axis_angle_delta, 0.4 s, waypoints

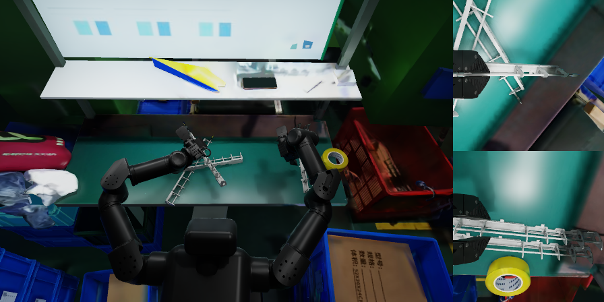R 581 -422 98, 21 -46 -86, 11 -86 49, 29. L 625 88 115, 50 -5 -86, 53 -77 35, 5. Camera -148 -44 1255, 56 0 -83, 3 -100 2

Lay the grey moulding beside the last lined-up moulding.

right position: -0.4 6.8 4.9; rotation: 0.07 0.06 1.00 23.3; gripper: 3.0
left position: -1.3 -2.7 2.3; rotation: 0.10 -0.03 -0.99 27.4; gripper: 0.0
